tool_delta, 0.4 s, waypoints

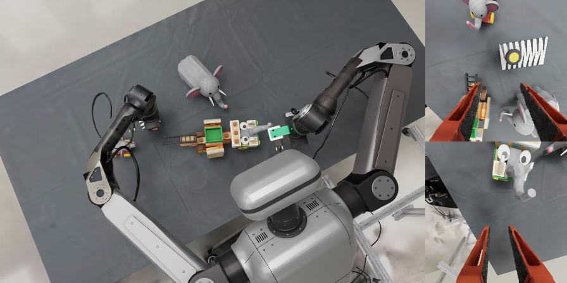R 255 1045 252, -6 99 10, -22 -11 97, 31. L -209 1104 315, -4 100 4, -22 -5 97, 63. Camera 1281, 0 98 21, 100 0 0

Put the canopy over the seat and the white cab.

R497498506502500501499 L514516502500499499502
